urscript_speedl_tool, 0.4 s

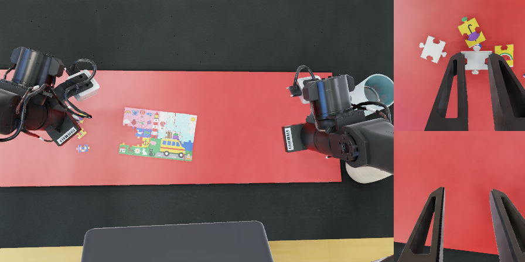R 265 770 155, -5 97 25, 98 -1 20, 34. L -182 802 183, 23 96 17, 61 0 -79, 18. Camera 852, 8 98 19, 100 -8 0

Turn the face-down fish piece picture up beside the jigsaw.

speedl(in_tool([0.000, 0.000, 0.000, 0.00, 0.00, 0.00]), a=5) # right
rq_move(161) # right
speedl(in_tool([0.053, 0.008, -0.016, -0.39, 0.34, 1.05]), a=5) # left
rq_move(212) # left
